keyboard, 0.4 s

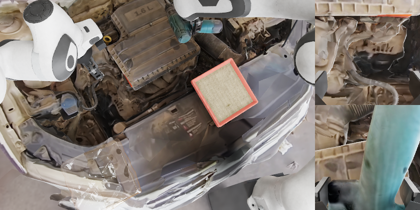R 121 723 660, 1 100 8, 34 7 -94, 70. L -224 715 465, 12 97 20, 55 10 -83, 85. Camera 896, 0 92 40, 100 0 0

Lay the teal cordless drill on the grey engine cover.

R> a47 f4 w6 i1 q3 x40
